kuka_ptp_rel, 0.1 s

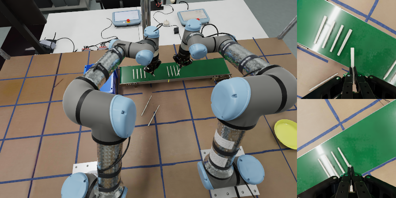R joints 92 -63 85 -114 -89 32, 658 -216 138, 0 0 -100, -48 -88 0, 3. L joints -112 -127 -70 -73 91 -50, 628 -15 139, 0 0 -100, 48 -88 0, 6. Camera 9 54 946, 46 -3 -89, -10 -100 -2

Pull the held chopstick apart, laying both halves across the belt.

R: PTP_REL {A1 -0.17, A2 0.66, A3 -0.62, A4 0.03, A5 0.07, A6 -2.89}
R: GRIP(0.0)
L: PTP_REL {A1 0.19, A2 -0.35, A3 0.25, A4 0.08, A5 0.04, A6 2.94}
L: GRIP(0.0)
